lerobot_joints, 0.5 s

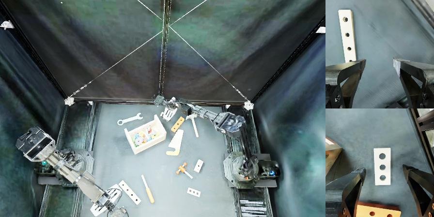R joints -40 33 -7 7 45 -19, 341 -40 29, 14 29 -95, 91 -42 1, 58. L joints -37 -10 37 1 55 6, -173 229 107, -7 -11 -99, -72 70 -3, 42. Camera -225 26 1227, 45 -3 -89, 1 -100 4
{"right_j1.pos": -40.5, "right_j2.pos": 32.9, "right_j3.pos": -7.1, "right_j4.pos": 7.5, "right_j5.pos": 44.7, "right_j6.pos": -19.4, "right_grip.pos": 98, "left_j1.pos": -37.2, "left_j2.pos": -10.2, "left_j3.pos": 36.8, "left_j4.pos": 0.7, "left_j5.pos": 55.2, "left_j6.pos": 6.5, "left_grip.pos": 71}

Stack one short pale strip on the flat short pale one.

{"right_j1.pos": -40.4, "right_j2.pos": 34.7, "right_j3.pos": -6.2, "right_j4.pos": 7.8, "right_j5.pos": 42.9, "right_j6.pos": -19.9, "right_grip.pos": 100, "left_j1.pos": -37.2, "left_j2.pos": -10.2, "left_j3.pos": 36.8, "left_j4.pos": 0.7, "left_j5.pos": 55.2, "left_j6.pos": 6.5, "left_grip.pos": 71}
